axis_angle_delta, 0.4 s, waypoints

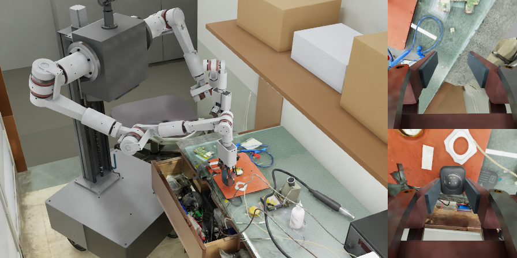R 607 -34 54, 3 5 -100, 90 -44 0, 37. L 408 238 93, 0 1 -100, -99 10 0, 48. Camera 1298 -1298 1292, -46 68 -56, 83 56 0

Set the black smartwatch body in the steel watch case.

right position: -2.4 1.9 1.7; rotation: -0.01 0.02 -1.00 4.5; gripper: 2.6
left position: -0.1 -0.5 0.0; rotation: 0.49 0.52 0.70 0.2; gripper: 4.9
